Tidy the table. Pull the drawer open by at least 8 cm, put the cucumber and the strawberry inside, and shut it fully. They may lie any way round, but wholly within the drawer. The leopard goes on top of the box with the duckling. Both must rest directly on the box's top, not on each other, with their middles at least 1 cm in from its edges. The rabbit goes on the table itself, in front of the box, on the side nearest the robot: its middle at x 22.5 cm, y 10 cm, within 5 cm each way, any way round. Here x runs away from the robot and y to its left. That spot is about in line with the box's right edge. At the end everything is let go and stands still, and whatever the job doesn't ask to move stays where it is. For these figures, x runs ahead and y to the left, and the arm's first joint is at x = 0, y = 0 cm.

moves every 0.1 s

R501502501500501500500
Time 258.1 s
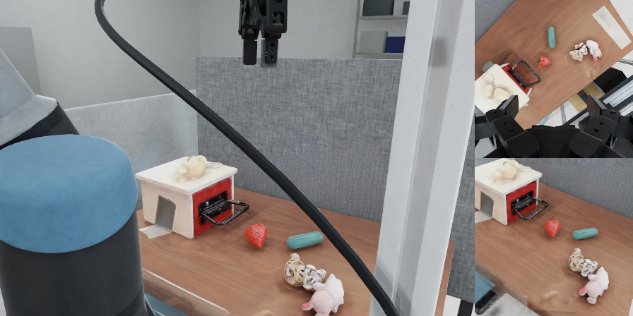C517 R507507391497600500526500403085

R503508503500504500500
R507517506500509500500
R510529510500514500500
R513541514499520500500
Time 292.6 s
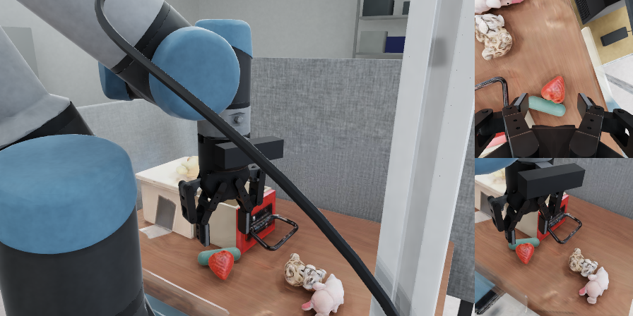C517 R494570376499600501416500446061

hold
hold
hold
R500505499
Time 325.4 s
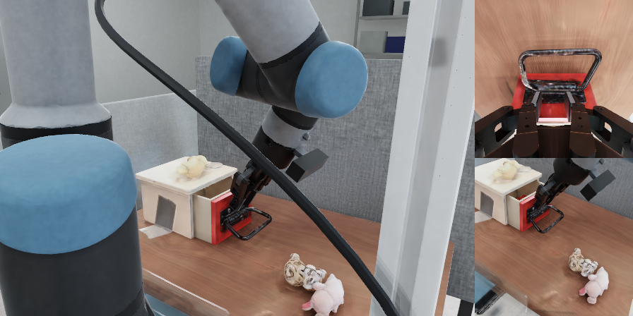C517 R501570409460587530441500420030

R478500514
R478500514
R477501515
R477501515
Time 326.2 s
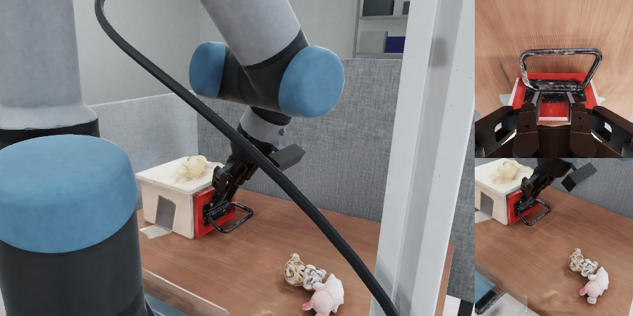C517 R492570416460587530441500420030

R490502505
R491502504
R492502503
R493502502
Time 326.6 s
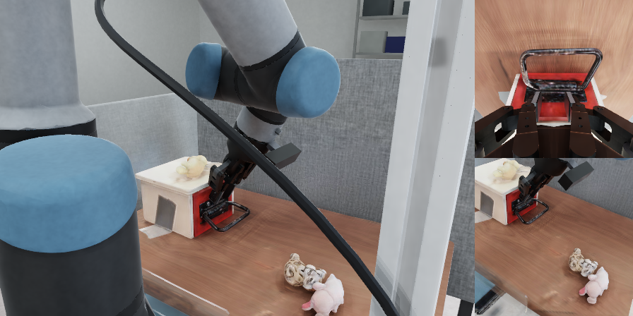C517 R490570417460587530441501420030

R495502501
R499499498
R503496495
R504492494500500501509
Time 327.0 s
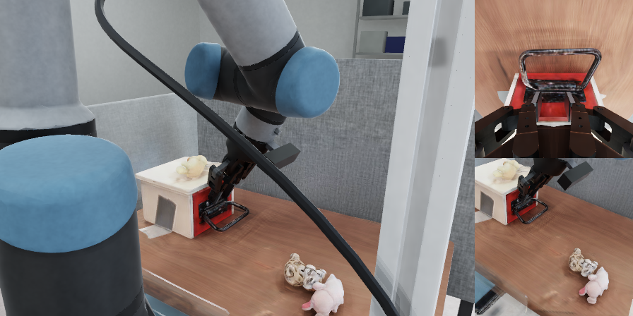C517 R490569417460587530441500420030

R506487494500500501509
R507484494500500500518
R508482495500500500518
R508480495500500500530
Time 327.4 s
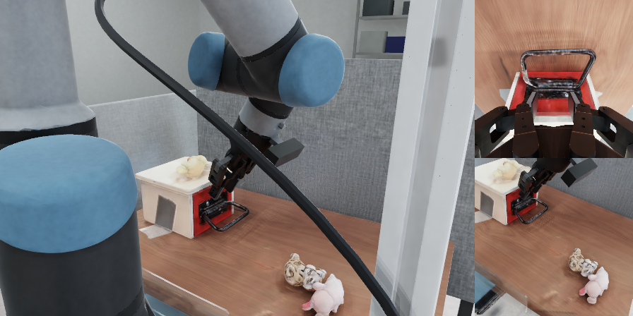C517 R491567415459586530441500420039

R508479495500500500527
R508477494500500500520
R507481495500500500518
R506486496500500500508
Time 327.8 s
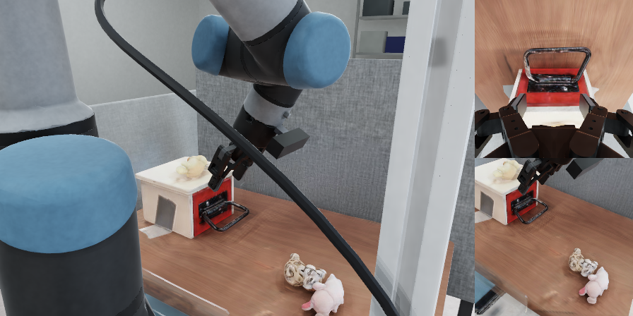C517 R493561414459586530441500420066

R504491498
R503495499
R502497499
R502498500
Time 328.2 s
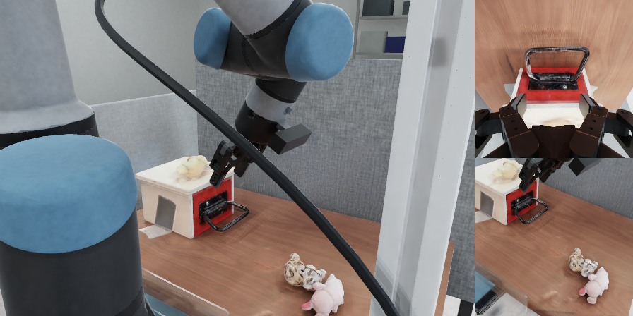C517 R494560414459586530441500420066

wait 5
R500501499
R502501498501499499500
R505502496502497497500
R509502493503495496500
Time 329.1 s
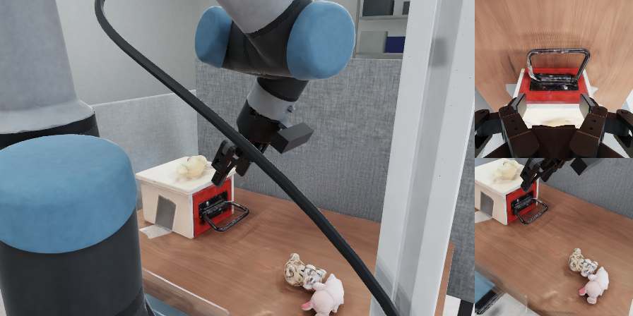C517 R495560413460586530441501419066

R513503489504492494500
R517504486506490493500
R521505482507488491500
R524506479508485489500
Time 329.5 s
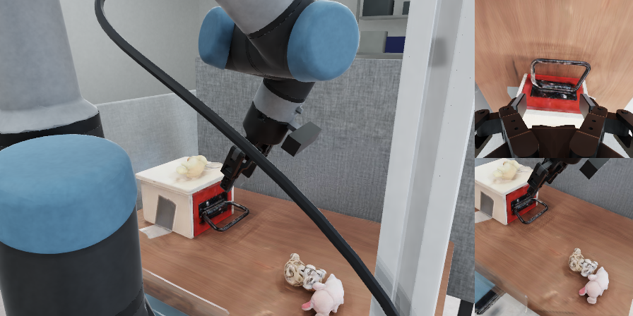C517 R498560411462587531447507416066

R527507475508483488500
R529508472508482486500
R530509469508480485500
R531509467508478484500
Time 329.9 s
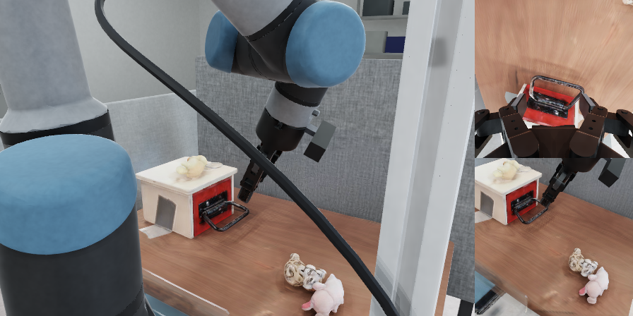C517 R506562404468589532463519409066

R532509464508477484500
R532509462508476483500
R531509460507475483500
R530510458507474482500
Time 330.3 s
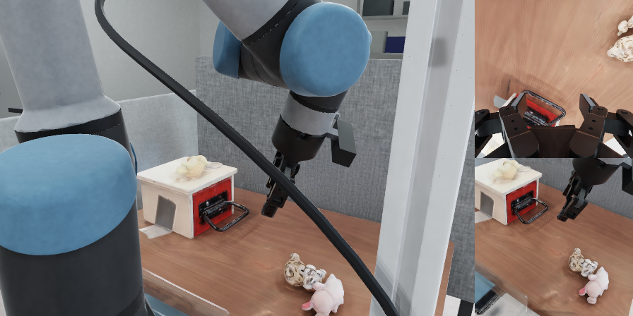C517 R514564395474591532485529405066

R529510456506473482500
R528510455505472482500
R526510454504472482500
R524509453503472483500
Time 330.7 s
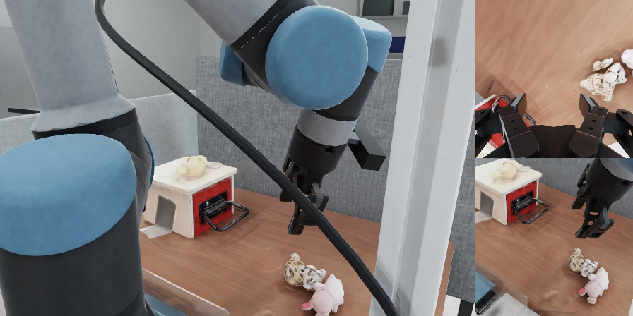C517 R520566386480593531508533406066

R521509454502473483500
R519509454501473484500
R517509455500474485500
R515509457500474486500
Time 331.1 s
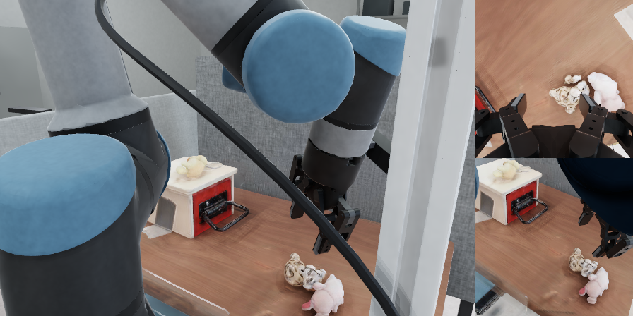C517 R526567375487595529534532411066

R513508459499475487500
R510508461499477488500
R508507464499478489500
R506506467498480491500
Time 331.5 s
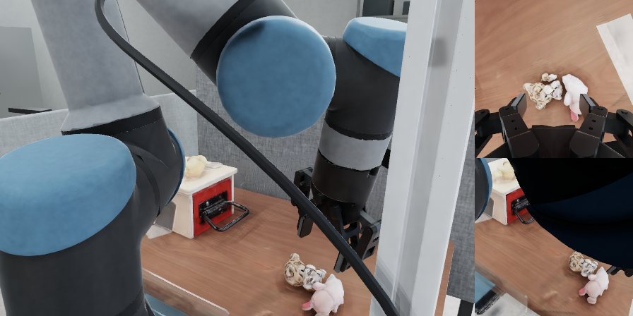C517 R529569364492596526556526421066

R505506470498482492500
R504505474498485493500
R502505478499487494500
R501504483499490496500
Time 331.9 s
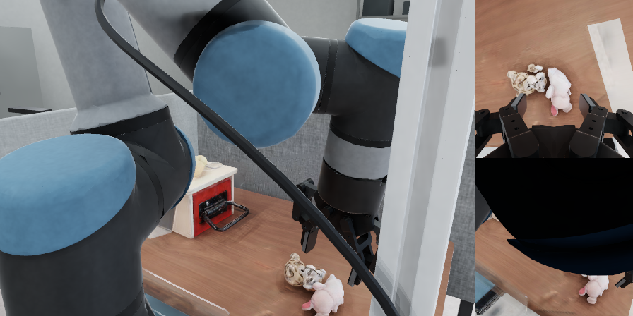C517 R531570357495597524568521429066

R500503488499493497500
R500502493499495498500
R499502496
R499501498
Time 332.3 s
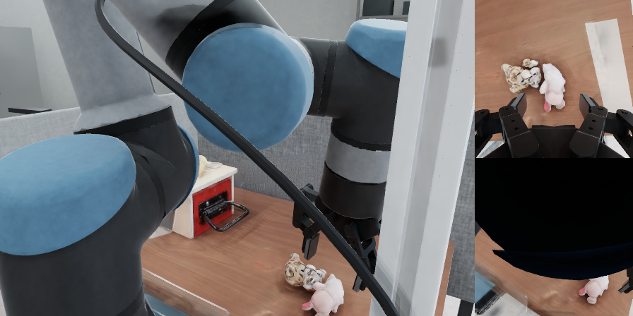C517 R531571355496597523571519433066

R499501499
hold
hold
hold
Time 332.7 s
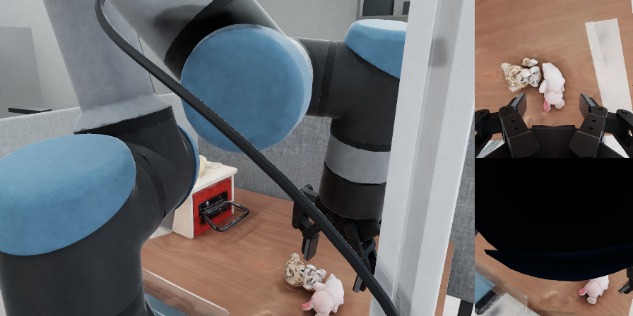C517 R531571355496597522572518433066

hold
R496504500493497499496
R494507499486493497500
R492511499481490496492
R490514498477487495492
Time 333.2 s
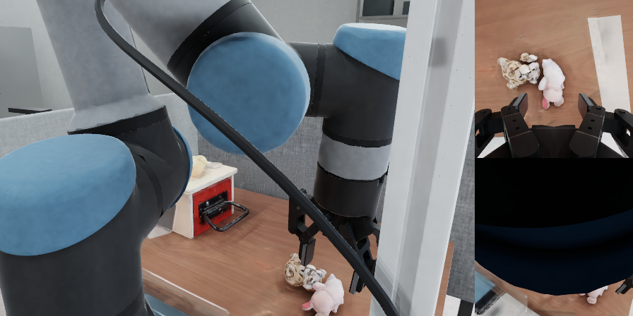C517 R529572355497599513575511435063

R492517499482490496495
R494519499487493497500
R497521500493496498500
R498523500497498499500
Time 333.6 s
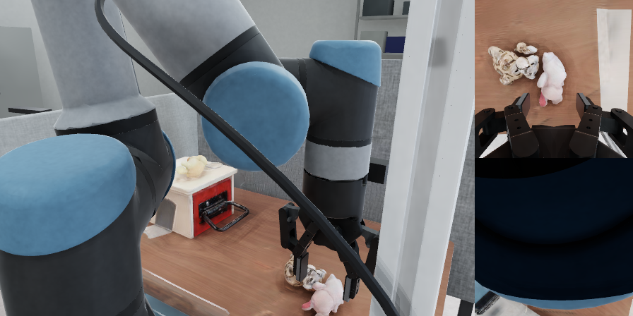C517 R528577354499600501580501440058

R499521501
R499519501
R499516501
R499513501
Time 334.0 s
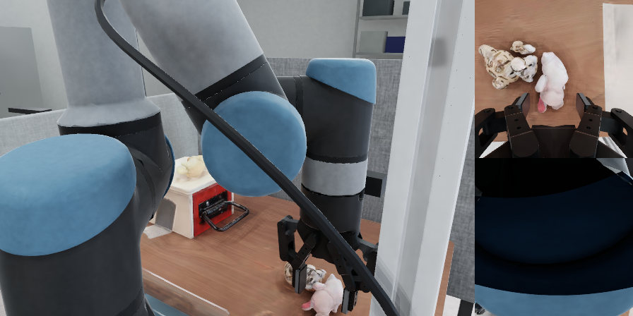C517 R528581354500600500580500440058

R499510501500500500472
R499507501500500500472
R500504501500500500472
R500503501
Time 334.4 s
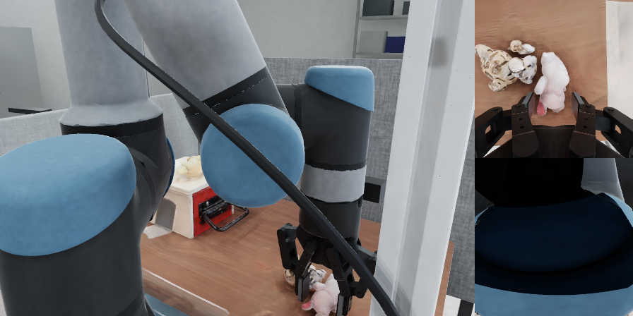C517 R528583354500600500580500440040

R498502497500500500483
R497501494
R496500491
R495500489
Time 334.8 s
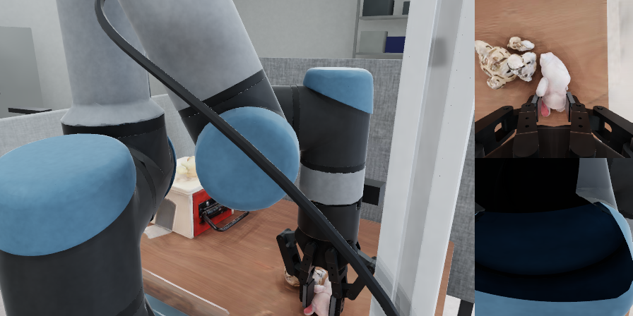C517 R527583353500600500580500440030

R495499488
R495499487
R495499487
R495499487
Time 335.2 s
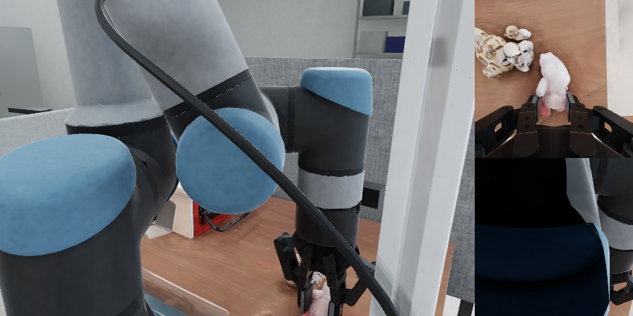C517 R526583350500600500580500440030

R496499490500500501526
R497500493500500501526
R498500496500500501526
R499500498500500500526
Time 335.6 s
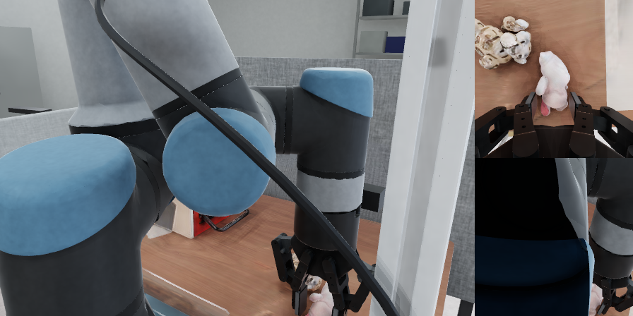C517 R525583348500600500580500440048

R500495500500502500518
R501489501500504500500
R502485502500506500506
R503482503500507500506
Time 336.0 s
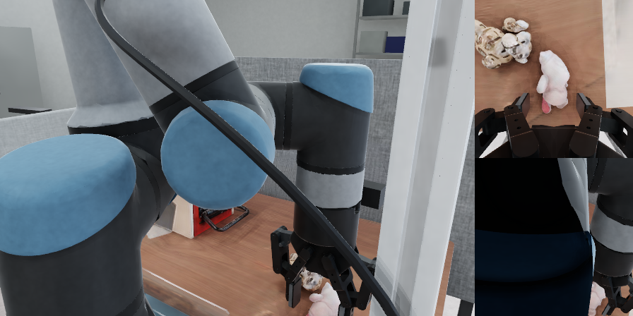C517 R525581348499600500579500438059

R504480505500508500505
R505480506500508500500
R506480507500508500500
R507480508500508500500
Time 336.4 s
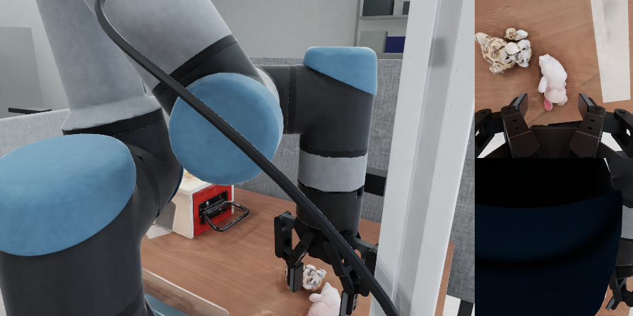C517 R526577349499600500574501433063

R507480509500508500500
R508480509500508499500
R506485507500506499500
R505489505500504499500
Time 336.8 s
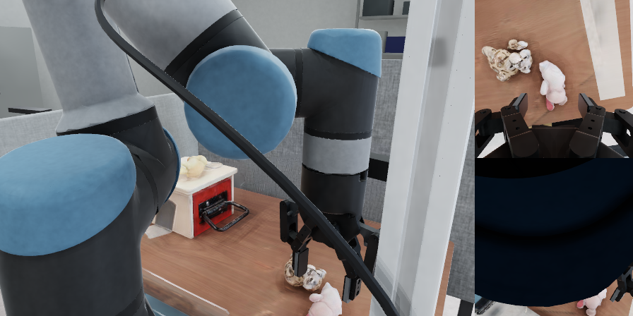C517 R527573351499600500570501429063

R503493503
R503496502
R502497501
R502498501
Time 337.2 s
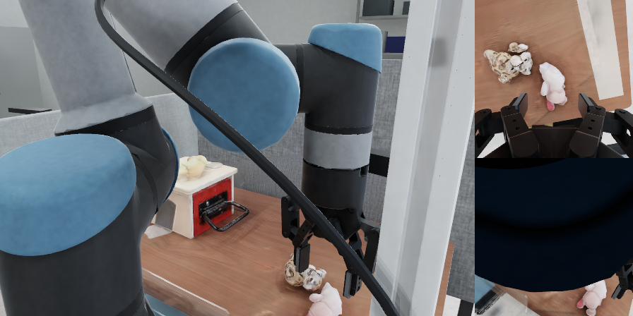C517 R527572352500600500569500428063

R502498501
hold
hold
hold
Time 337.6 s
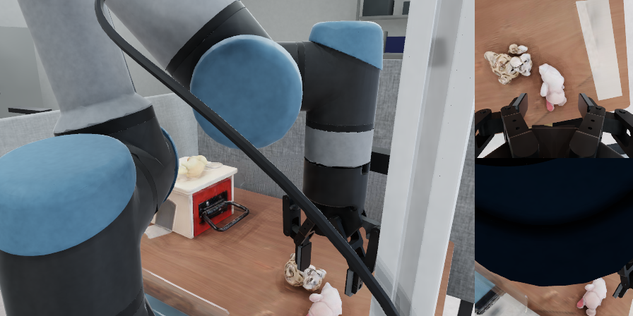C517 R528572352500600500569500428063

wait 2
R500506500
R500510500500499500500
R500515500
R499519500
R499521500
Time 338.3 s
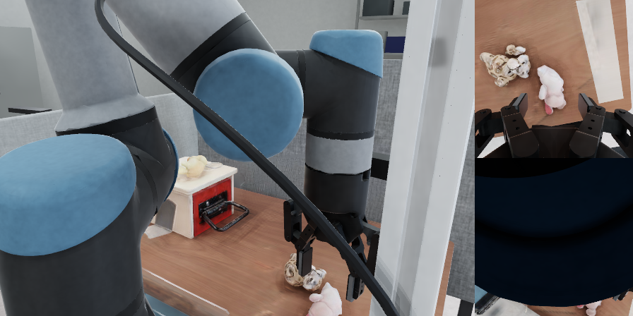C517 R529574352500600500569500428063

R499522500
R498522500
R498522500
R498519500
